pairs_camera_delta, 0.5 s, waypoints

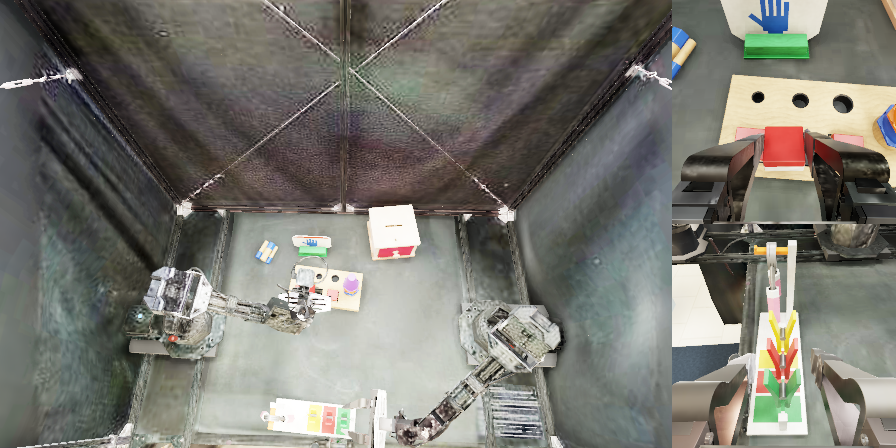R 26 498 966, -85 15 50, 10 -89 44, 46. L -83 205 1189, 7 -26 96, 100 5 -6, 33. Camera 1239, -1 -44 -90

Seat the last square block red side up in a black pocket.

R: position x=+0 y=+0 z=+0 rotation rx=-0.1 ry=+0.1 rz=+0.1 grip=+1 | L: position x=+22 y=+4 z=+13 rotation rx=+19.0 ry=+1.9 rz=+4.1 grip=-33
